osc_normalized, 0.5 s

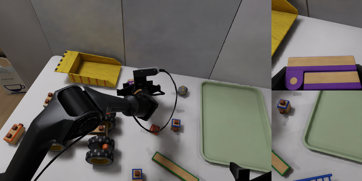R 195 -243 216, 68 22 -70, 31 -95 -1, 100. L 502 110 64, 80 33 -50, 37 -93 -2, 63. Camera -20 -9 693, 61 14 -78, 22 -97 0

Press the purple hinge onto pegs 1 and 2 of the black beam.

[0.000, 0.000, 0.000, 0.000, 0.000, 0.000, -1.00, -0.079, -0.178, 0.167, 0.178, 0.028, -0.487, 0.56]
